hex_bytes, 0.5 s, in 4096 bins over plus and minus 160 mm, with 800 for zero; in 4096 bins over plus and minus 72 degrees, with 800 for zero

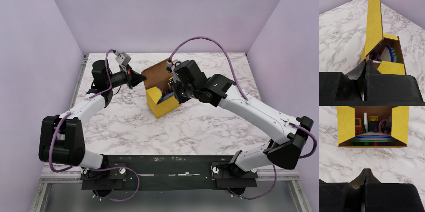R 75 601 382, -37 74 57, 84 0 55, 0. L -72 610 490, 85 10 51, 52 -25 -81, 2. Camera 848, 0 88 48, 100 0 0

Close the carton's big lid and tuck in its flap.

80D8047E6801807801FFF7E5A137ED852823B36FFF
